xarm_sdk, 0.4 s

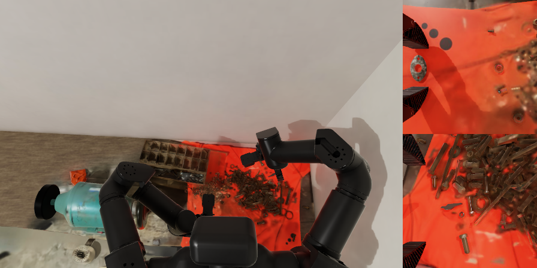R 413 -310 91, -7 -34 -94, 99 13 -12, 105. L 154 29 13, 0 0 -100, -13 -99 0, 58. Camera 16 56 1249, 45 -2 -89, -5 -100 0
right.set_servo_cartesian([412.6, -309.9, 90.7, -173.0, 18.9, 99.7])
right.set_gripper_position(850)
left.set_servo_cartesian([154.2, 28.6, 13.5, 179.9, 0.1, -7.6])
left.set_gripper_position(465)

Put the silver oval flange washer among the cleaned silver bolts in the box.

right.set_servo_cartesian([412.6, -309.9, 90.9, -173.0, 18.9, 99.7])
right.set_gripper_position(848)
left.set_servo_cartesian([153.7, 28.1, 12.2, 179.8, 0.1, -7.9])
left.set_gripper_position(428)
